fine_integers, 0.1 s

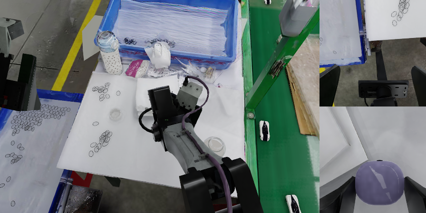R 443 -64 41, 70 -24 -68, -31 -95 2, 57. L 269 274 319, 47 -1 -88, 0 -100 1, 87. Camera 91 -73 728, 49 12 -87, 23 -97 0
44304,-6392,4148,27261,-4190,11878,5657,26920,27426,31946,30363,57,7543,8700

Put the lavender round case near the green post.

46721,-9674,7077,26825,-5297,11711,1532,26912,27421,31961,30360,52,7549,8700
